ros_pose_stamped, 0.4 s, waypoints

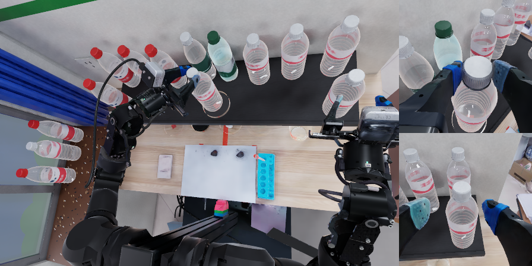R 327 -350 414, 97 -8 -24, -8 -100 1, 55. L 410 -5 410, 68 -68 -28, -71 -71 1, 30. Camera 151 -212 897, 20 34 -92, 8 -94 -33
right_pose: {position: {x: 0.3267, y: -0.3505, z: 0.4143}, orientation: {x: 0.788, y: -0.028, z: 0.614, w: 0.026}}
right_gripper: {position: 0.0551}
left_pose: {position: {x: 0.4103, y: -0.0045, z: 0.4101}, orientation: {x: 0.741, y: -0.304, z: 0.553, w: 0.231}}
left_gripper: {position: 0.0304}

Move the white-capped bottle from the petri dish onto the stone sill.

right_pose: {position: {x: 0.3268, y: -0.3505, z: 0.4144}, orientation: {x: 0.787, y: -0.028, z: 0.615, w: 0.026}}
right_gripper: {position: 0.0563}
left_pose: {position: {x: 0.3621, y: 0.1304, z: 0.4139}, orientation: {x: 0.771, y: -0.209, z: 0.580, w: 0.163}}
left_gripper: {position: 0.0000}
